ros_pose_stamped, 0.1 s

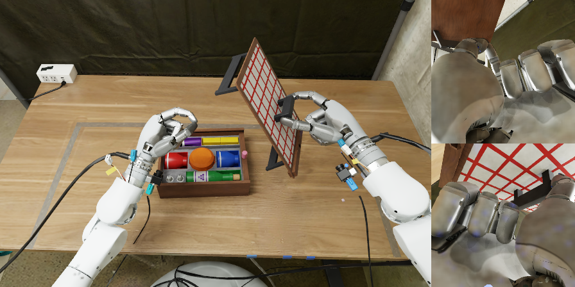R 497 -178 362, 24 93 -26, -94 29 18, 67, tips -72 -126 229, -71 -209 229, -31 -147 129, -10 -149 125, 9 -156 118. L 498 30 335, 3 -97 24, 100 3 1, 0, tips -43 161 210, -44 167 213, -20 149 122, 1 151 118, 20 157 110. Camera 26 -13 889, 59 0 -80, -1 -100 0
right_pose: {position: {x: 0.4969, y: -0.1777, z: 0.3621}, orientation: {x: -0.427, y: 0.670, z: 0.413, w: 0.444}}
right_gripper: {position: 0.0665}
right_thumb: {thumb_x: -0.0723, thumb_y: -0.1262, thumb_z: 0.2289}
right_index: {index_x: -0.0705, index_y: -0.2089, index_z: 0.2293}
right_middle: {middle_x: -0.0309, middle_y: -0.1468, middle_z: 0.1294}
right_ring: {ring_x: -0.0100, ring_y: -0.1487, ring_z: 0.1254}
right_little: {little_x: 0.0092, little_y: -0.1556, little_z: 0.1176}
left_pose: {position: {x: 0.4985, y: 0.0301, z: 0.3352}, orientation: {x: 0.431, y: 0.441, z: -0.546, w: 0.567}}
left_gripper: {position: 0.0000}
left_thumb: {thumb_x: -0.0429, thumb_y: 0.1607, thumb_z: 0.2104}
left_index: {index_x: -0.0438, index_y: 0.1673, index_z: 0.2133}
left_middle: {middle_x: -0.0199, middle_y: 0.1494, middle_z: 0.1219}
left_ring: {ring_x: 0.0009, ring_y: 0.1513, ring_z: 0.1181}
left_little: {little_x: 0.0203, little_y: 0.1568, little_z: 0.1096}

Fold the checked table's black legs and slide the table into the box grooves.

right_pose: {position: {x: 0.4974, y: -0.1545, z: 0.3803}, orientation: {x: -0.439, y: 0.639, z: 0.435, w: 0.459}}
right_gripper: {position: 0.0228}
right_thumb: {thumb_x: -0.0724, thumb_y: -0.1259, thumb_z: 0.2289}
right_index: {index_x: -0.0705, index_y: -0.2088, index_z: 0.2293}
right_middle: {middle_x: -0.0308, middle_y: -0.1467, middle_z: 0.1295}
right_little: {little_x: 0.0092, little_y: -0.1557, little_z: 0.1175}
left_pose: {position: {x: 0.4986, y: 0.0301, z: 0.3354}, orientation: {x: 0.431, y: 0.441, z: -0.546, w: 0.567}}
left_thumb: {thumb_x: -0.0431, thumb_y: 0.1603, thumb_z: 0.2107}
left_index: {index_x: -0.0438, index_y: 0.1671, index_z: 0.2132}
left_middle: {middle_x: -0.0200, middle_y: 0.1495, middle_z: 0.1218}
